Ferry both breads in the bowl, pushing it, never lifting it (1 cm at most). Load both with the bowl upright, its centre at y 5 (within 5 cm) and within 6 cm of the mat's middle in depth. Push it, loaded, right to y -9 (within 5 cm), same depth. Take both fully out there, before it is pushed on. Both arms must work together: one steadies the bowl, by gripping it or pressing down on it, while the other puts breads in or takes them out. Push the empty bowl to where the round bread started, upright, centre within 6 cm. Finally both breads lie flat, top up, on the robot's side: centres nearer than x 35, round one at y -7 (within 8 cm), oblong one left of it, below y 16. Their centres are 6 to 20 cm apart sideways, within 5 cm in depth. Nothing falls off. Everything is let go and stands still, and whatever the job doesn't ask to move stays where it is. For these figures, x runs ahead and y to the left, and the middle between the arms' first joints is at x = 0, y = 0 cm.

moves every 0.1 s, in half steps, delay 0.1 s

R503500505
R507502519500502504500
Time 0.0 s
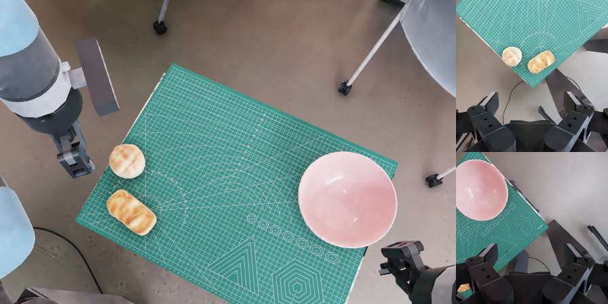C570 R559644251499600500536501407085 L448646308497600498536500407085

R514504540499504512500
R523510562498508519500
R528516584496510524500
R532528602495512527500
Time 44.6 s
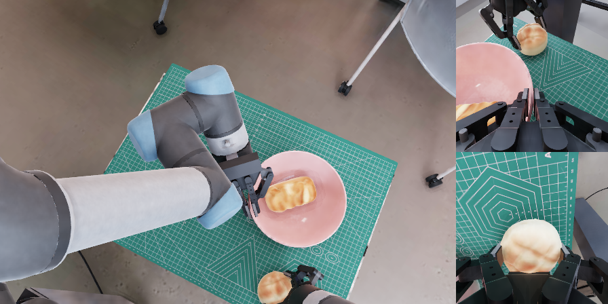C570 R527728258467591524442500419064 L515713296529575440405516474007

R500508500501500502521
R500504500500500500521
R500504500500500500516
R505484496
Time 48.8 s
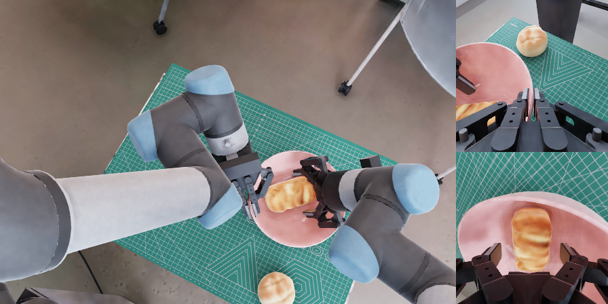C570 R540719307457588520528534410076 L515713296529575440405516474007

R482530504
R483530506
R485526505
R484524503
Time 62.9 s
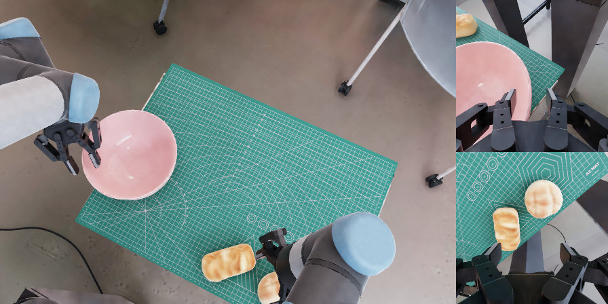C570 R520698261468594490530500405076 L427713320529574439405515474047

L476440549502500499532
L472428557502500499520
L472428557503500501507
L476442547
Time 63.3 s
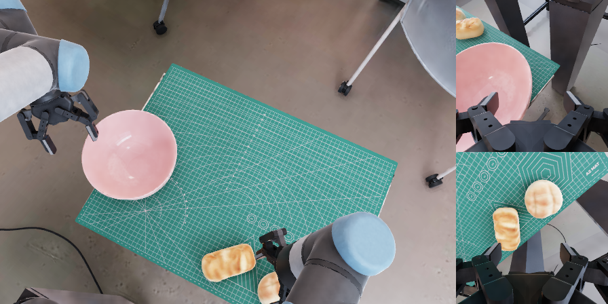C570 R520698261468594490530500405076 L424703328529574439405516474085

L482458533
L490480516
L494490507
L498496501
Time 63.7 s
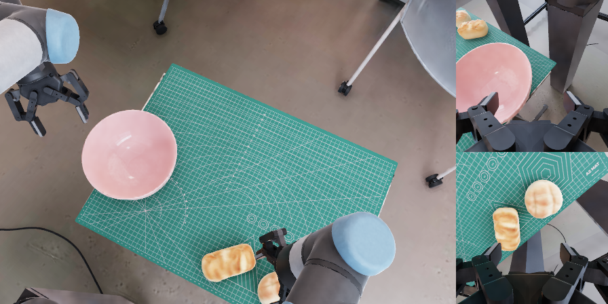C570 R520698261468594490530500405076 L421696334528575440405515474085

hold
hold
hold
hold
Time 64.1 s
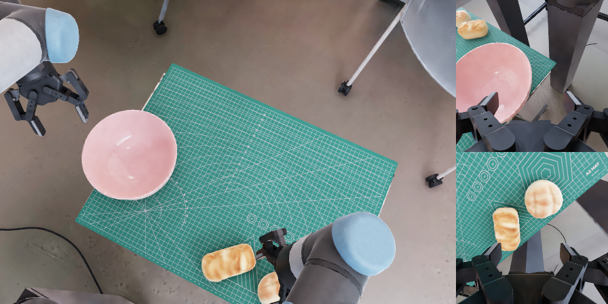C570 R520698261468594490530500405076 L421696334529575440405515474085

hold
hold
hold
hold
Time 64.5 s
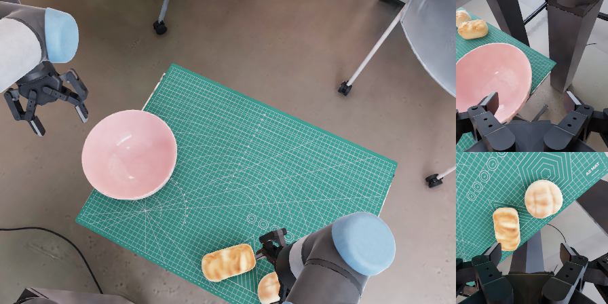C570 R520698261468594490530500405076 L421696334529575440405515474085

hold
hold
hold
hold
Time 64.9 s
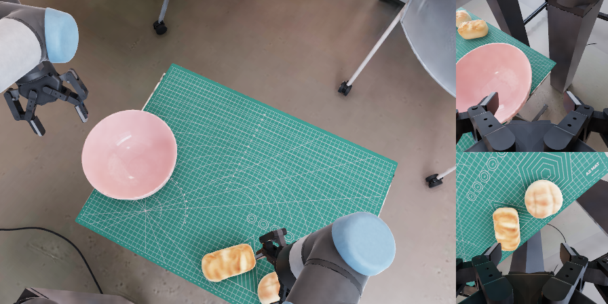C570 R520698261468594490530500405076 L421696334529575440405515474085

done
